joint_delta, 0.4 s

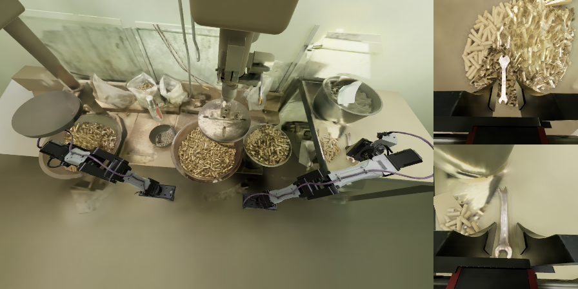R joints -70 105 114 -49 -46 -32, 261 -712 319, 86 -25 -45, -28 -96 0, 48. L joints 78 97 71 -18 12 -4, 130 747 137, 34 64 -68, 93 -30 18, 42. Camera -119 -14 939, 46 0 -89, 9 -99 5

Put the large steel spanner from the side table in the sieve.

R507483464524511509501 L505517474533504512501
